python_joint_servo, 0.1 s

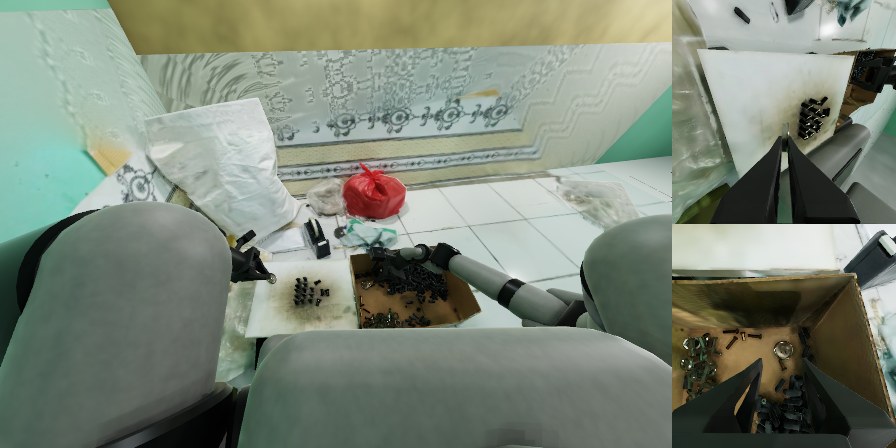R joints -10 40 -35 -92 -11 3 -58, 445 -84 81, -3 63 -78, 100 6 0, 45. L joints -21 70 -36 -98 96 59 -10, 390 258 178, 4 -60 -80, 4 -80 60, 7. Torso joints 13. Base. Camera 65 59 732, 69 -1 -72, -1 -100 0
right.servo_j([-0.183, 0.701, -0.618, -1.609, -0.188, 0.058, -1.020])
right.gripper.move(0.045)
left.servo_j([-0.364, 1.229, -0.630, -1.705, 1.674, 1.037, -0.176])
left.gripper.move(0.007)
torso.move(0.013)
base.move(0.000, 0.000, 0.000)

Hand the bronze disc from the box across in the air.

right.servo_j([-0.156, 0.617, -0.600, -1.468, -0.249, -0.022, -1.020])
left.servo_j([-0.349, 1.206, -0.628, -1.695, 1.661, 1.037, -0.184])
left.gripper.move(0.000)
